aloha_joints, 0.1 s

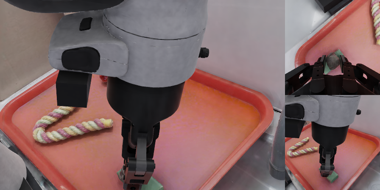R joints -39 0 -1 -172 -2 153 135, 171 -143 45, -26 19 -95, 61 79 -1, 30. Camera 72 -393 362, 38 68 -62, 76 -61 -21
[-0.682, -0.002, -0.010, -2.994, -0.042, 2.665, 2.361, 0.35]

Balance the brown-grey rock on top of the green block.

[-0.694, 0.008, -0.008, -2.982, -0.038, 2.664, 2.338, 0.00]
